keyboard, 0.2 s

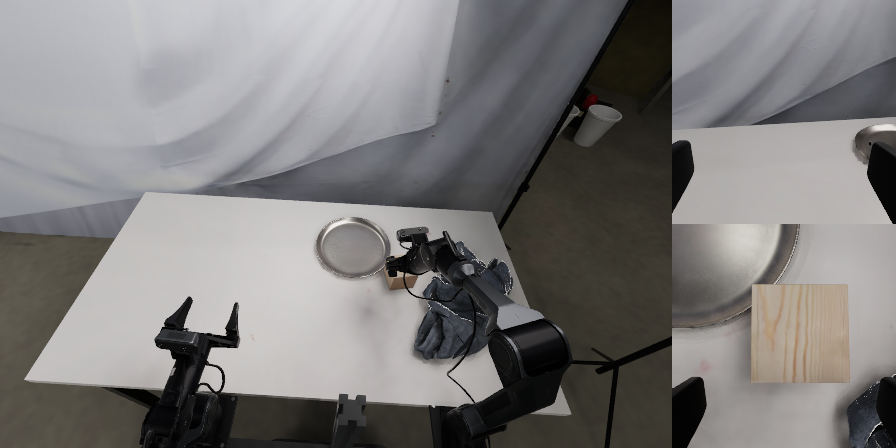R 233 753 484, -5 92 40, 99 0 14, 99. L -259 662 310, 9 -1 100, 99 6 -9, 100. Camera 894, 2 76 65, 100 -3 0

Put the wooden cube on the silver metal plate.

R> d3 f23 w9 q1
